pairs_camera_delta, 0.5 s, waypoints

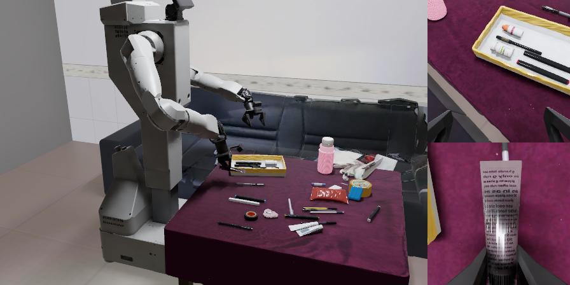R 75 126 1963, 31 90 29, -18 36 -91, 26. L 258 -105 2308, 29 85 -44, -93 13 -36, 89. Base. Head 0 60. Camera 880, 0 -94 -34

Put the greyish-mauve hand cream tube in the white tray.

R: position x=+59 y=-40 z=+63 rotation rx=+2.2 ry=-2.3 rz=-3.6 grip=-4 | L: position x=+0 y=+0 z=+0 rotation rx=+0.0 ry=-0.1 rz=+0.0
